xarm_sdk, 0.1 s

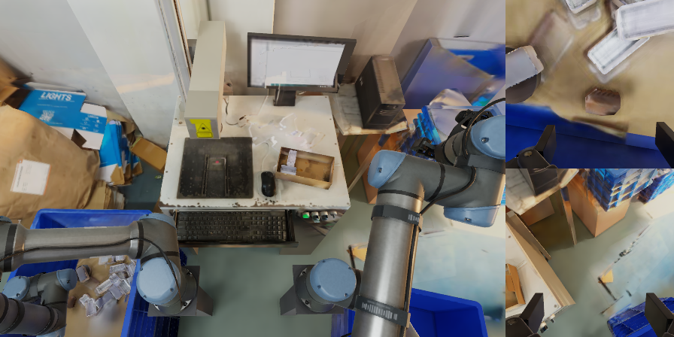R 269 -519 416, 39 -28 -88, -60 -80 -1, 88. L 1 786 -256, -1 7 -100, -98 -21 0, 88. Camera -129 -2 1048, 51 -2 -86, -1 -100 2
right.set_servo_cartesian([268.7, -519.3, 415.7, -179.3, -28.9, -37.2])
right.set_gripper_position(850)
left.set_servo_cartesian([1.1, 786.5, -256.3, -180.0, 4.2, -78.1])
left.set_gripper_position(850)

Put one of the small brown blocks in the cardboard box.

left.set_servo_cartesian([-2.0, 786.0, -263.3, -179.8, 4.0, -79.5])
